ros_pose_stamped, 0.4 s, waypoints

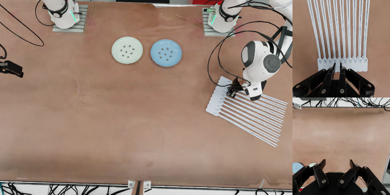R 579 -482 409, -9 0 -100, -3 -100 1, 89. L 500 499 69, -2 1 -100, 87 -49 -2, 19. Camera 860 20 1022, -31 1 -95, -2 100 1
right_pose: {position: {x: 0.5791, y: -0.4819, z: 0.4087}, orientation: {x: 0.999, y: -0.017, z: -0.045, w: 0.002}}
right_gripper: {position: 0.0888}
left_pose: {position: {x: 0.4998, y: 0.4988, z: 0.0693}, orientation: {x: -0.864, y: -0.503, z: 0.008, w: 0.007}}
left_gripper: {position: 0.0188}

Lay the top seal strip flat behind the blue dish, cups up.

left_pose: {position: {x: 0.5044, y: 0.4958, z: 0.0570}, orientation: {x: -0.860, y: -0.511, z: 0.000, w: 0.002}}
left_gripper: {position: 0.0186}
